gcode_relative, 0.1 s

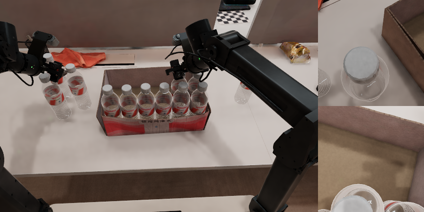R 430 -108 240, 61 21 -76, 33 -94 1, 49. L 438 312 243, 62 -32 -72, -45 -89 1, 54. Camera -119 8 714, 64 -4 -77, -5 -100 1

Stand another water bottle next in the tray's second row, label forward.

T1 G91 G1 X0.3 Y-21.4 Z5.7 A0.2 B-0.3 C-4.9 S50.0
T2 G91 G1 X0.0 Y0.0 Z0.0 A0.0 B0.0 C0.0 S54.7
